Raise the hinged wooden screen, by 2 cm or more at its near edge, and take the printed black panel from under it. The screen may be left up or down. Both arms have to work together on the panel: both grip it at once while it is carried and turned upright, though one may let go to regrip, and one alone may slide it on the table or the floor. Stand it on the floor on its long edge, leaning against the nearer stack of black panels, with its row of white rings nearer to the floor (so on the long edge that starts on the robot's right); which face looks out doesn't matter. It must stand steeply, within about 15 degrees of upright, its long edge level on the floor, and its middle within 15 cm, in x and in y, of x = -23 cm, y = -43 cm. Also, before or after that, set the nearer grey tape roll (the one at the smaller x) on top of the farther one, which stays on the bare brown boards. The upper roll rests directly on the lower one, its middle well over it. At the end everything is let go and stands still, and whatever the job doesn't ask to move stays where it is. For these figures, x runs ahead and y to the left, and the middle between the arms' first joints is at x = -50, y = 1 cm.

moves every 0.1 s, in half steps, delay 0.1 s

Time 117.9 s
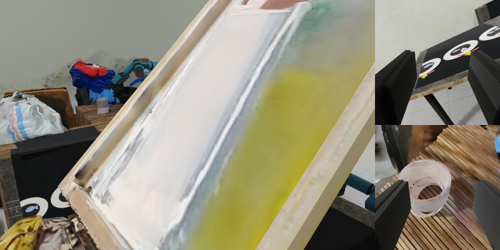C520 R351652871428568511528514595046e477618878 L700664480561505421429548448039e680654610

L525500486498504437500e535422430
L511480487493514433500e526422431
L492466488489528432500e518424430
L470460489488540429500e509428431
L450464492491550433500e499434434
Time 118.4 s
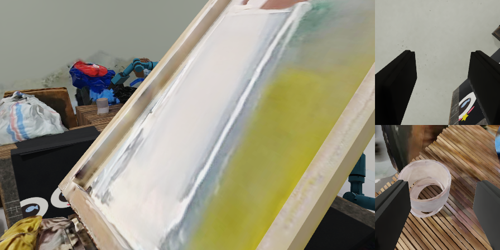C520 R351652871428568511528514595046e477618878 L703660477542465416461577449039e688634592

L432476498498560437500e495440438
L424490508504564444500e490446445
L420506519512566449500e486454450
L423520529519566454500e485460454
L436530536525562460500e483468460
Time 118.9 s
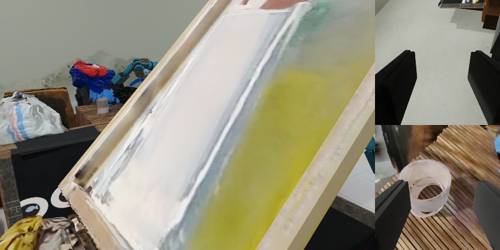C520 R351652871428568511528514595046e477618878 L684656480470462412480592467039e686620578

L449534541528554465500e483474466
L463534542526544469500e484480473
L473530537524536477500e487486478
L484522530519526484500e490490486
L491514518512514490500e495492492
